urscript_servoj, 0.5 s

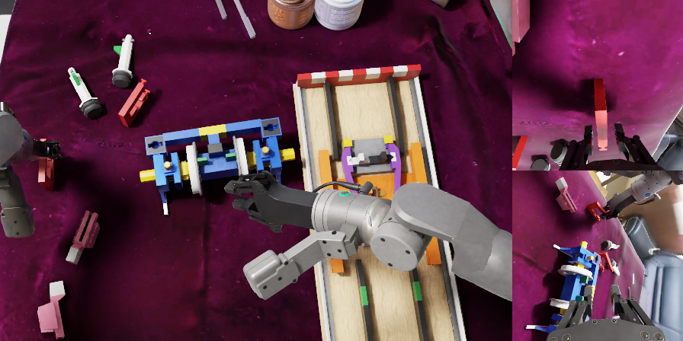R joints 73 51 -94 -115 2 5 21, 383 53 225, 28 80 -54, 51 35 79, 23. L joints -89 57 121 -78 52 -37 -28, 489 393 44, 26 3 -97, -12 99 0, 28. Camera 126 13 1113, 32 2 -95, 6 -100 0
servoj([1.2820, 0.8930, -1.6372, -2.0156, 0.0364, 0.0933, 0.3635]) # right
rq_move(174) # right
servoj([-1.5470, 1.0018, 2.1058, -1.3579, 0.9023, -0.6521, -0.4856]) # left
rq_move(156) # left

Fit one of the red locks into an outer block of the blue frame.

rq_move(33) # right
servoj([-1.5438, 0.9967, 2.1061, -1.3505, 0.9033, -0.6520, -0.4819]) # left
rq_move(255) # left
